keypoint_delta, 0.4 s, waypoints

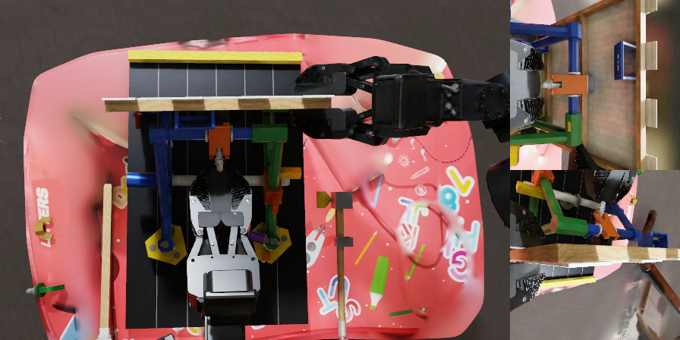R 114 673 183, -72 68 16, -3 -26 97, 15. L 9 691 84, -3 38 92, 100 0 4, 0. Camera 858, 8 99 14, 100 -8 0

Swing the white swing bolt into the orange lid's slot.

R500500500500496514500504486 L500485501501501500501501500
